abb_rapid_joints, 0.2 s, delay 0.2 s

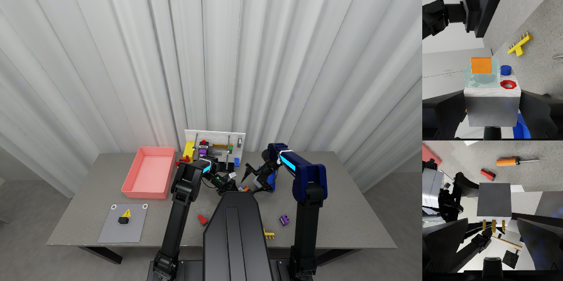R joints 5 123 96 -84 -43 -155, 328 -96 222, -35 69 -63, -58 -69 -44, 69. L joints -23 136 96 -69 63 25, 299 -42 182, -48 -78 -41, 25 32 -91, 62. Camera -105 74 996, 70 1 -72, -1 -100 -1
T_ROB_R: MoveAbsJ [4.7,122.9,96.2,-84.4,-43.5,-154.5], vmax, fine, tool0;
T_ROB_R: g_MoveTo 69.1;
T_ROB_L: MoveAbsJ [-22.7,135.9,96.1,-69.5,63.5,25.1], vmax, fine, tool0;
T_ROB_L: g_MoveTo 62.1;

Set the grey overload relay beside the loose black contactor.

T_ROB_R: MoveAbsJ [4.5,123.3,96.1,-85.6,-43.4,-154.6], vmax, fine, tool0;
T_ROB_R: g_MoveTo 70.3;
T_ROB_L: g_MoveTo 21.4;
